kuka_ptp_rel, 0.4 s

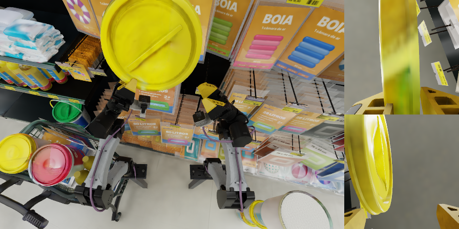R joints 0 50 57 71 -51 -83, 125 -102 1435, 14 78 62, -95 -7 30, 65. L joints -8 50 55 59 33 105, 170 114 1441, 29 -60 75, 95 8 -31, 21. Camera -172 2 1838, 49 -2 -87, 1 -100 2

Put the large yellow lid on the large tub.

R: GRIP(65.7)
L: PTP_REL {A1 0.34, A2 -0.11, A3 -0.04, A4 -0.35, A5 0.21, A6 -0.35}
L: GRIP(0.0)
